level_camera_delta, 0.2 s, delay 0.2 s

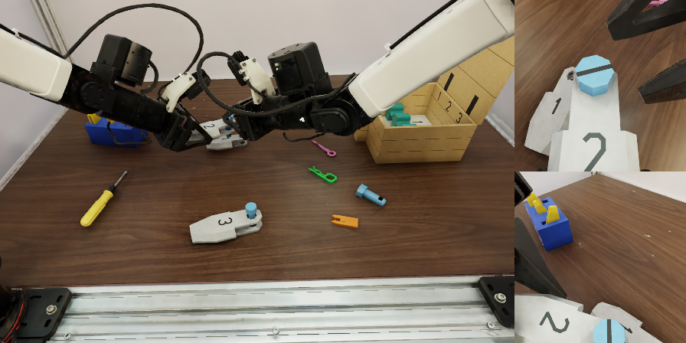R -53 336 550, -71 38 59, 65 6 76, 37. L -126 366 537, 67 64 39, 51 0 -86, 49. Camera 454, -2 66 75, 100 3 0

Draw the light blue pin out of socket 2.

R484512517500501499501 L500500500500500500456
